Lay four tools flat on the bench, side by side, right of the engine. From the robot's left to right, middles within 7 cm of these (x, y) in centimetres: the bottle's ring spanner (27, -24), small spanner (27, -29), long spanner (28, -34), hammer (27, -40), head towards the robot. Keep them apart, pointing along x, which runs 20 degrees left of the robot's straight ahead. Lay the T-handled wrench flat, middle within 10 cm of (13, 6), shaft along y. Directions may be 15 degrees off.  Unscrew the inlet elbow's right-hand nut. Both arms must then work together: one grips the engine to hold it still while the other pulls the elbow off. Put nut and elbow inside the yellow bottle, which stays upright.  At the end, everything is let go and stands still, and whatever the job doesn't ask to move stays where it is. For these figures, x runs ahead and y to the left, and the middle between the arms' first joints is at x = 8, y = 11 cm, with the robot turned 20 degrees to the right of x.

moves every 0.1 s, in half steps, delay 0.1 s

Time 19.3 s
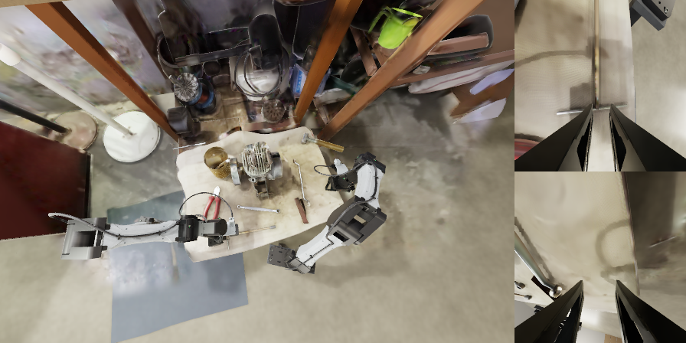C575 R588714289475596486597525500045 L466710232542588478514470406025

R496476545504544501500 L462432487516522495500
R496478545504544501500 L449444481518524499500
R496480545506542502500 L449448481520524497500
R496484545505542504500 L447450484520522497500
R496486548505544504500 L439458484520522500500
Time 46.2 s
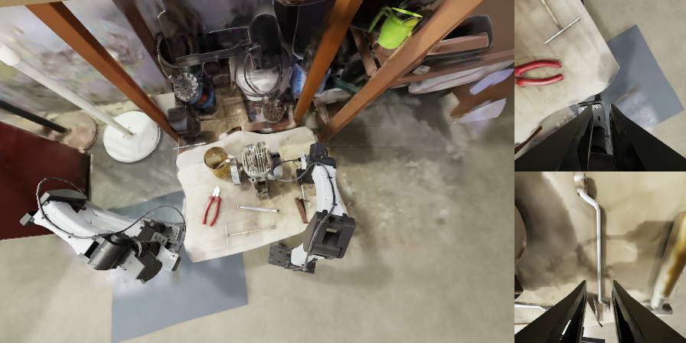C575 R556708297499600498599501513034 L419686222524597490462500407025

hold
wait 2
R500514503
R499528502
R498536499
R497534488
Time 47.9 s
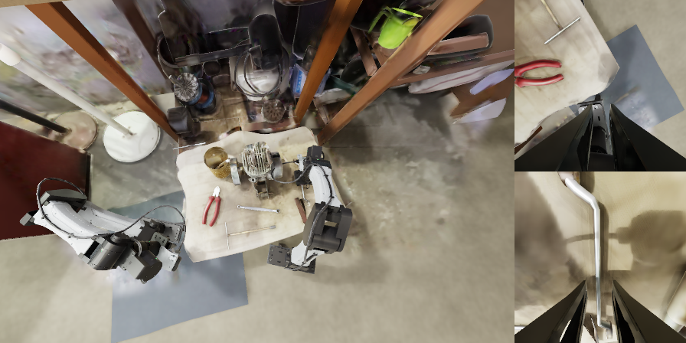C575 R556718298499600499599501513034 L419686222524597490462500407025

R499506492
R499506492497500500466
R499506492497500500466
R498504493499500502488
R499504494499500502495
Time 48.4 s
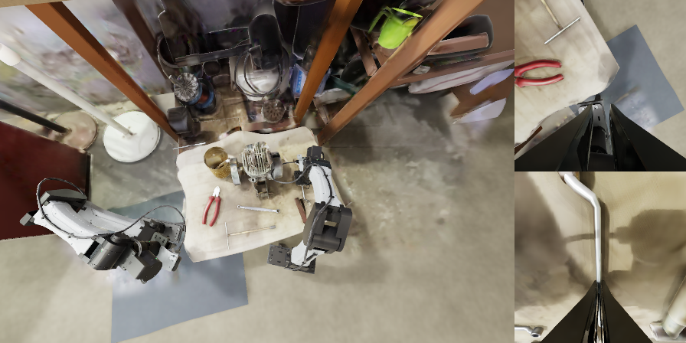C575 R556718298499600498599501513006 L419686222524597490462500407025

R498504493499500502495
R498504493499500502495
R498504493
R498504493
R498504493
R499504494
R499504494
R498504493
R498504493
R498504493
R499482494
R500462493497498500495
R519434492495498496495
R536408492492496494495
R563412510505508494495
R585428524518518496495
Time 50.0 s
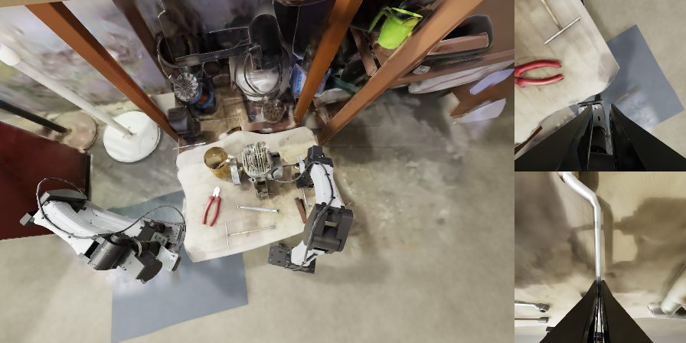C575 R556713292498599487599503513006 L419686222524597490462500407025

R580468521520512497495
R560488520518500499495
R540500523518492499495
R523504513512490501495
R513510502506492502495
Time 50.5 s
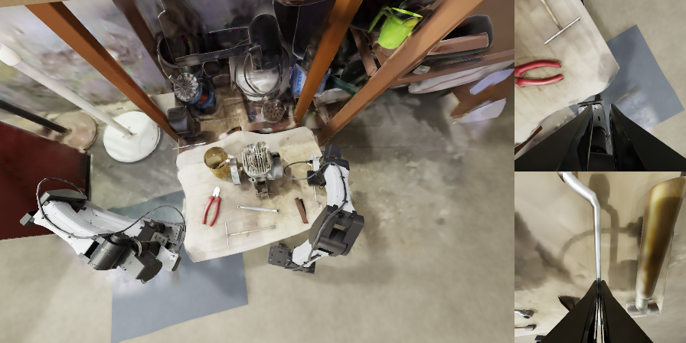C575 R569712295500600495600501507006 L419686222524597490462500407025

R510512503506494502495
R508514503503496502495
R504514501
R506506502
R506504502
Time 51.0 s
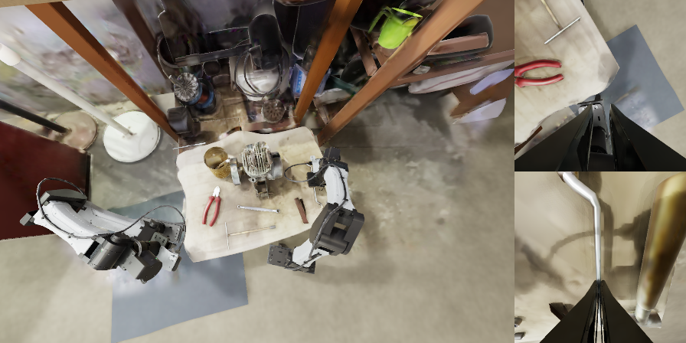C575 R570716295500600496599501510006 L419686222524597490462500407025

R506506505
R506510505
R505510504
R504502501
R504502501
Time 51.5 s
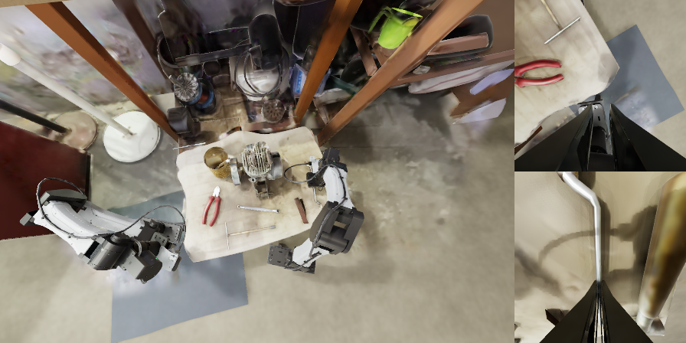C575 R570718295500600496599500511006 L419686222524597490462500407025

R504502501
R503502500
R504502501
R503502500
R503502500
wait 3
R502500501502500501520
R502498501500500500520
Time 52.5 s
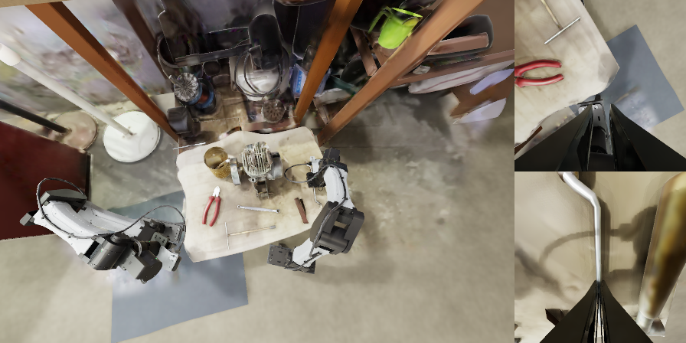C575 R570718295499600497599501511008 L419686222524597490462500407025

R497470498498496499515
R491442496500494497500
R478424486505480494500
R471408488514468488500
R454406478515456487500
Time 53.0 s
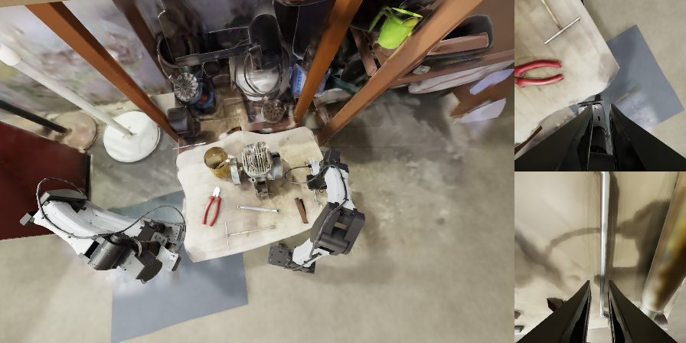C575 R568715291498600493599503514025 L419686222524597490462500407025

R440422460510450487500
R457450467506464489500
R458460463506464489511
R453462456506462489511
R458464463506466489506
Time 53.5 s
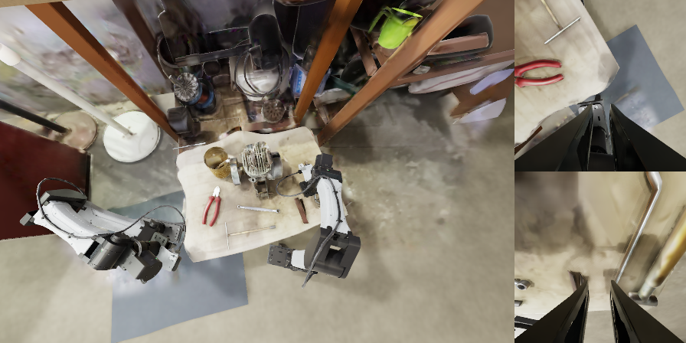C575 R558707284502600497592499538032 L419686222524597490462500407025

R454462465507464490500
R448468456504462491500
R455472463506468492500
R452472464506466492500
R446476456505462494500
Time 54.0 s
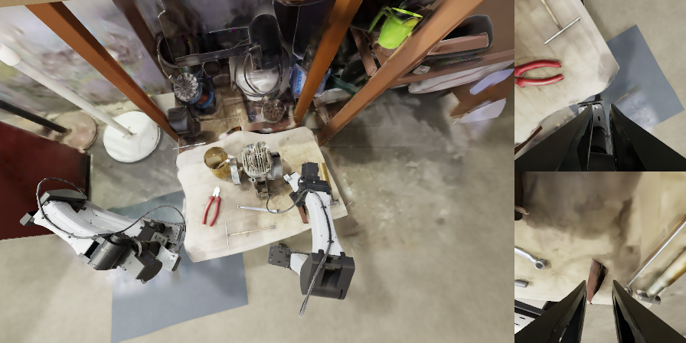C575 R548704276505600499581496559035 L419686222524597490462500407025

R455478463505468494500
R451476465505466496500
R443478462504462495500
R454480468502470497500
R452482474504468498500
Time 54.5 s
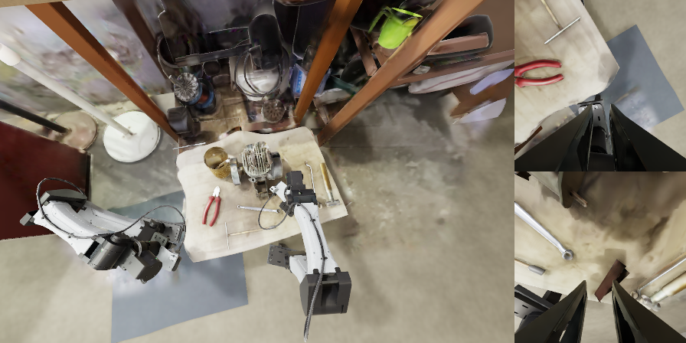C575 R536703269506600500565496576035 L419686222524597490462500407025

R442482474504464498500
R426482471501456498500
R424482475500454500500
R419484484498454499500
R413486492498454499500
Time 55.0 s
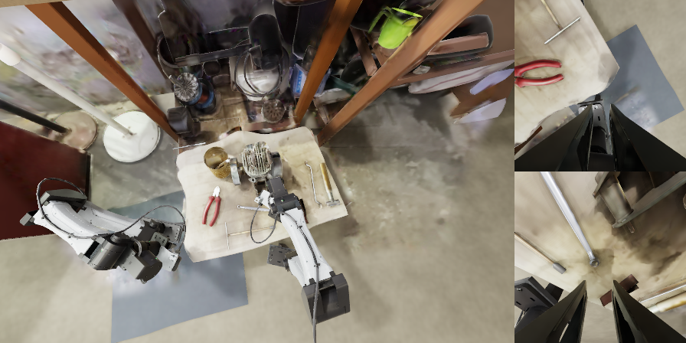C575 R523702263507600500541497591035 L419686222524597490462500407025

R415492503498458499500
R422490513502466501500
R432490516503472502500
R445486516505478504500
R454490518506484505500
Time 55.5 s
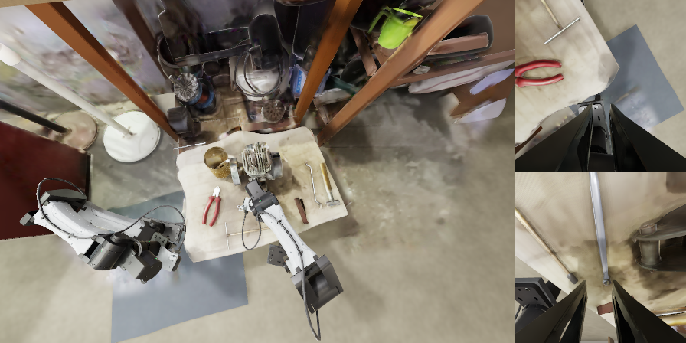C575 R510706261511599495517503598035 L419686222524597490462500407025

R458492518508488506500
R462494517508490506500
R465494516506490505500
R469494514506492505500
R470494513506492505500
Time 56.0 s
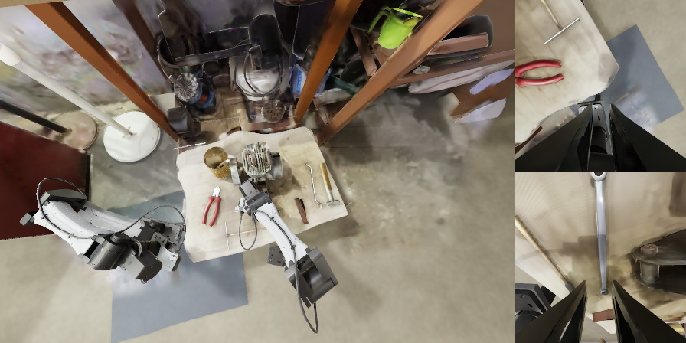C575 R506709262511599496511503599035 L419686222524597490462500407025

R470492513506492505500
R472494511505492504500
R476490509505494504500
R477486510505494504500
R480482510506496505500
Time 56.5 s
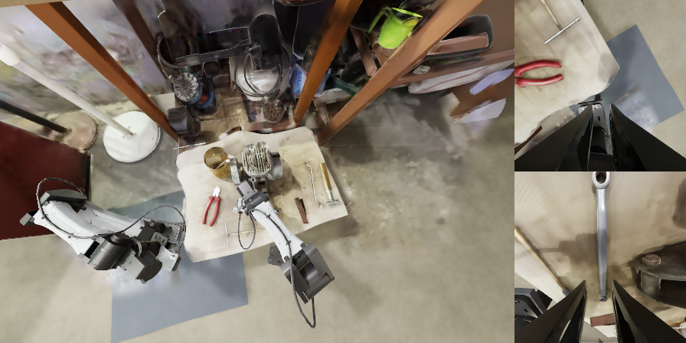C575 R504711262511599496509503600035 L419686222524597490462500407025

R480482510506496505500
R480482510506496505500
R480482510506496505500
R482482511506498505500
R487484510505498504500
R494490505
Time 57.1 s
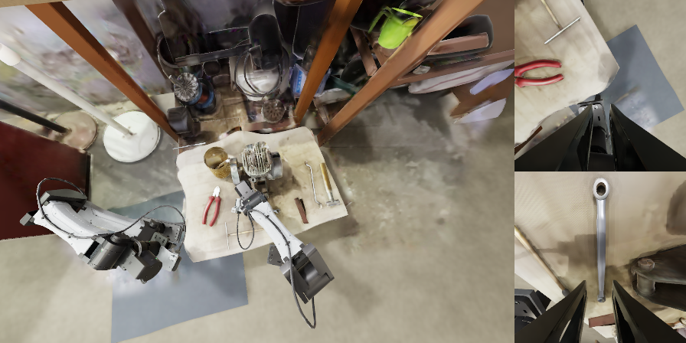C575 R502710263510599498507502600035 L419686222524597490462500407025

R498494503
R500496500
R500496500
R500496500
R500496500
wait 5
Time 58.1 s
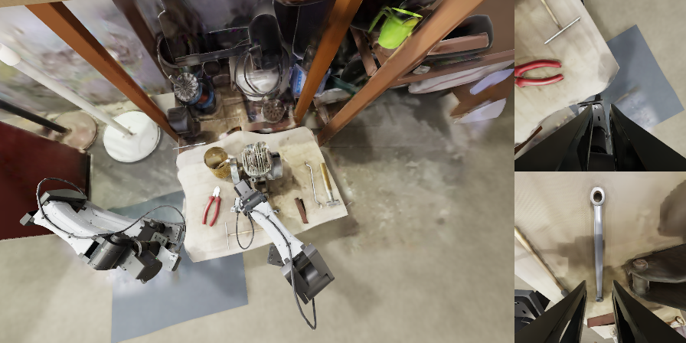C575 R501709264509600499506501600035 L419686222524597490462500407025

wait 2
R500516500
R498530499
R501538496
R510544487495500496500
R516550479492500494500
R517550478490502493500
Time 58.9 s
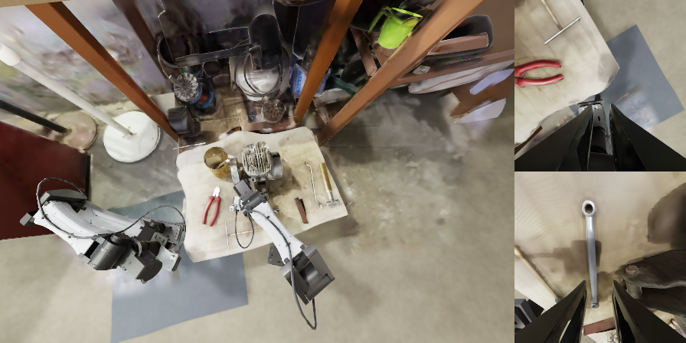C575 R499710266505600504506496600035 L419686222524597490462500407026

R517550478489502492500
R518552476489502492500
R518546476489500492500
R518544476489500492500
R517542478489502492500
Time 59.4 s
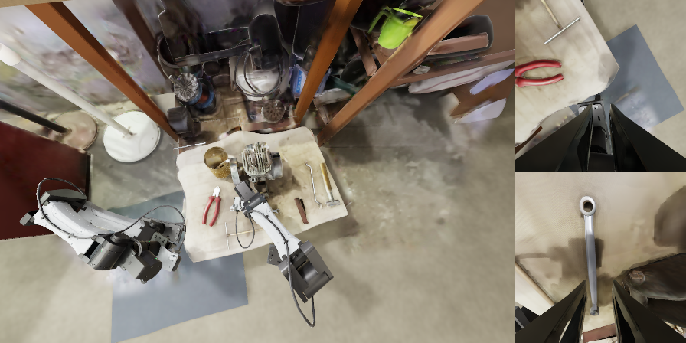C575 R499713266505600504506495600035 L419686222524597490462500407026

R518542476489502492500
R518538476489502492500
R517534478489500492500
R517534478489500492500
R517534478490502493495
R517532478490502493495
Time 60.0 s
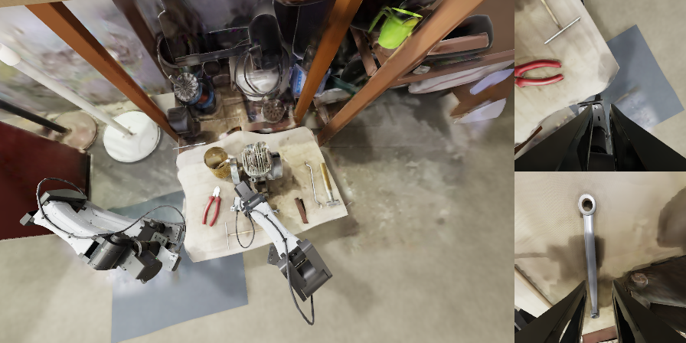C575 R499715266505600504506496600034 L419686222524597490462500407026

R515524481492500494492
R507514490495500496492
R504506495498500499492
R501504498498500499492
R501502498500500500492
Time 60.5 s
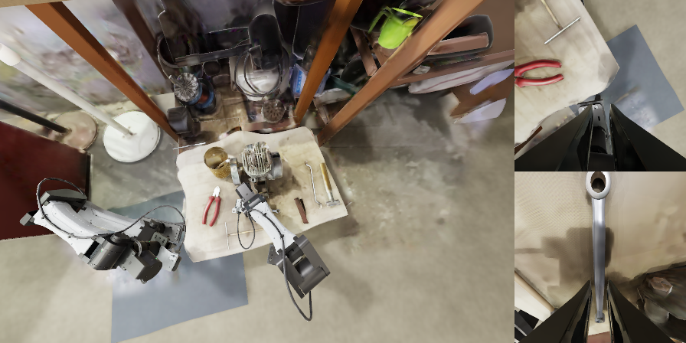C575 R501718263508600500506500600021 L419686222524597490462500407026

R500500500500500500492
R500500500500500500493
R500498500500500500494
R500498500500500500495
R500498500500500500495
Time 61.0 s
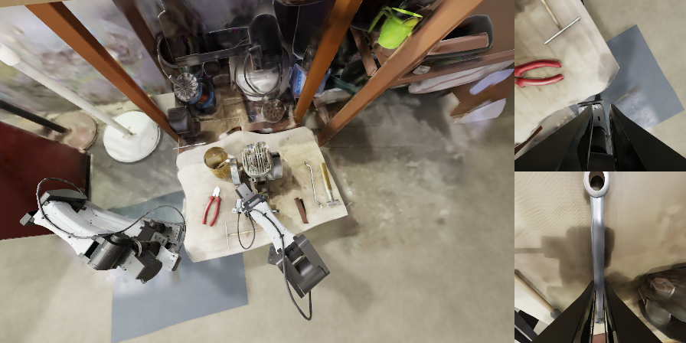C575 R501719263508600500506500600013 L419686222524597490462500407026

R500498500500500500495
R500498500500500500506
hold
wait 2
R500474500
R500450500500502500500
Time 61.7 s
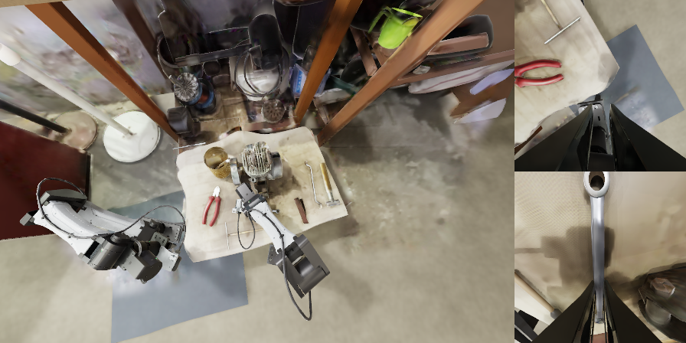C575 R501719263509600499506500600013 L419686222524597490462500407026

R515416504502512507500
R518388519511522516500
R541384526514536521500
R559398528513546520500
R568424527512546517500
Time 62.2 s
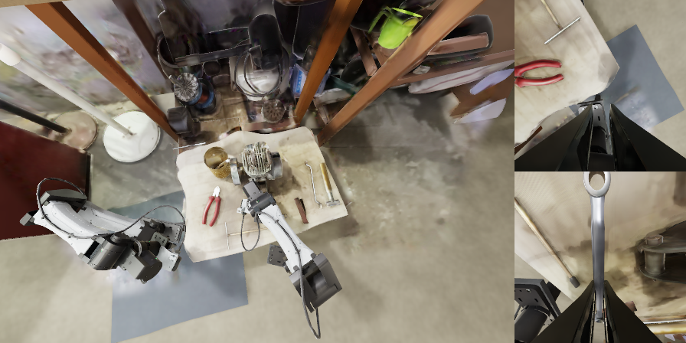C575 R510705260508599494517505598013 L419686222524597490462500407026

R568440529513544512500
R555452527514536511500
R560460530512532507500
R565464537515532504500
R569468538514532501500
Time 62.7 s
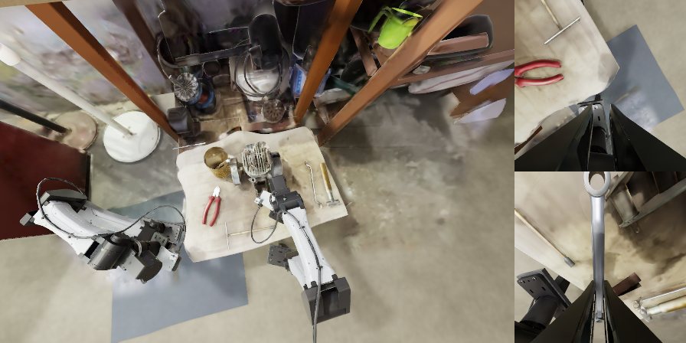C575 R525698262502600494544504589013 L419686222524597490462500407026

R572470545514530498500
R577472551514528495500
R579476555513528492500
R582488557508530489500
R584494561507532488500
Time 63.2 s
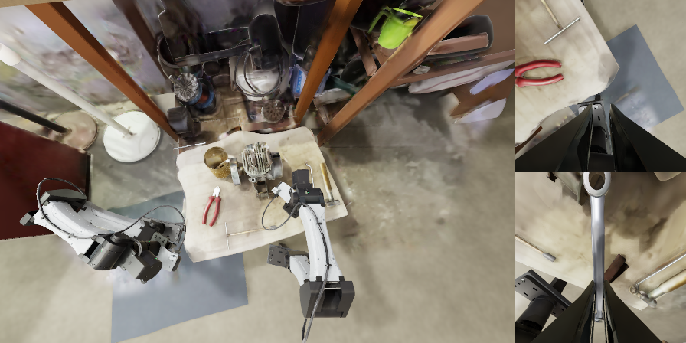C575 R539696268501600496564502577013 L419686222524597490462500407026

R575494560507530488500
R571498562506536489500
R572502567506544489500
R556498555507534490500
R549504555506538492500
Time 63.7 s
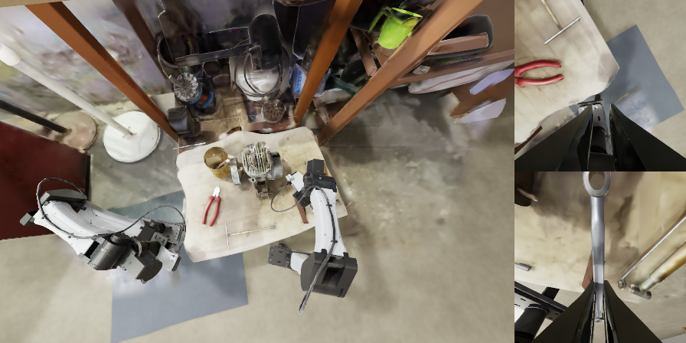C575 R552700277504600494579501562013 L419686222524597490462500407026

R546508558505544494500
R546520568504552495500
R540526566504558495500
R530532560505556496500
R523532553507552498500
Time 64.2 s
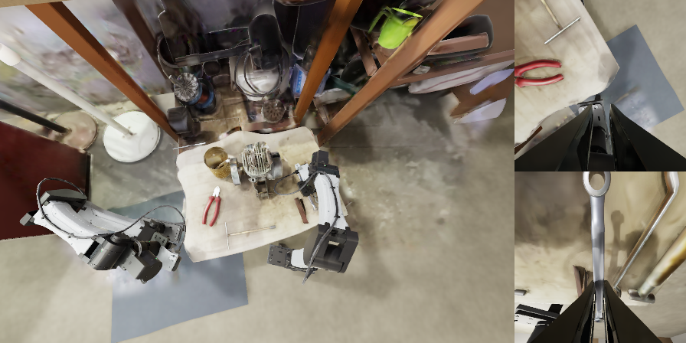C575 R558706286503599490592501540013 L419686222524597490462500407026

R518524542506540499500
R517520533506530499500
R514516531508522499500
R514514528508516499500
R511514521507514500500
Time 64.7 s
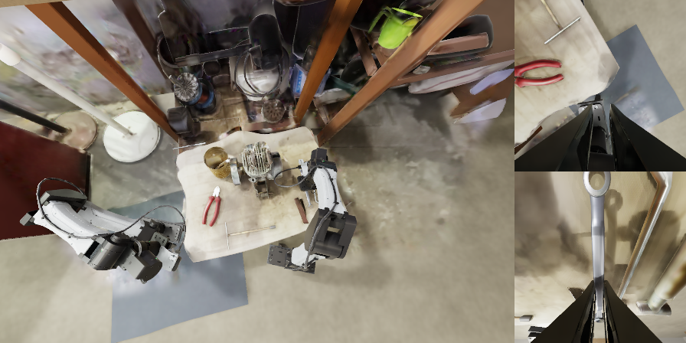C575 R559713290502599489598500522013 L419686222524597490462500407026

R511512516504512501500
R510514510503510500500
R510516507503508500500
R511520506503506500500
R510522500
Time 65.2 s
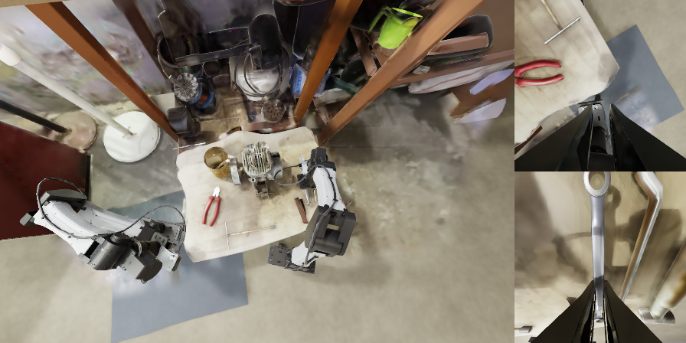C575 R560716293502600493598499519013 L419686222524597490462500407026

R508518496
R508512496
R510508497
R508508499
R508508499
